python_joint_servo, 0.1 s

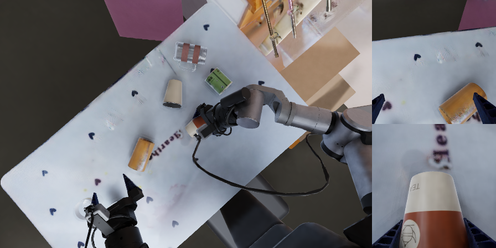R joints -34 -43 38 -87 -69 56 -152, 404 -122 38, 18 54 -82, 98 -6 18, 70. L joints -9 9 7 -138 14 84 92, 442 223 249, 82 -11 -57, -14 -99 0, 103. Camera 407 -54 930, 4 -3 -100, -65 -76 0
right.servo_j([-0.586, -0.759, 0.661, -1.512, -1.207, 0.977, -2.655])
right.gripper.move(0.070)
left.servo_j([-0.150, 0.161, 0.130, -2.414, 0.252, 1.458, 1.599])
left.gripper.move(0.103)

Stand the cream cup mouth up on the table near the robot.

right.servo_j([-0.589, -0.788, 0.652, -1.566, -1.210, 1.003, -2.614])
right.gripper.move(0.029)
